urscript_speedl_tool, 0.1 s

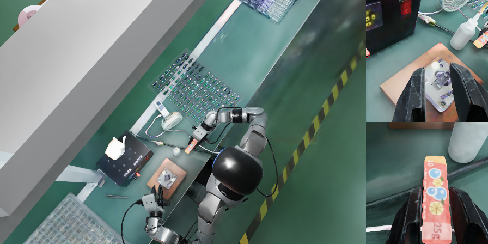R 42 1190 201, -54 51 -67, -78 -1 63, 23. L -107 1089 8, -2 44 90, 95 -26 15, 19. Camera 1213, 0 97 26, 100 0 0

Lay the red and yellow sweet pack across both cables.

speedl(in_tool([0.000, 0.000, 0.000, 0.00, 0.00, 0.00]), a=5) # right
rq_move(224) # right
speedl(in_tool([0.000, 0.000, 0.000, 0.00, 0.00, 0.00]), a=5) # left
rq_move(192) # left
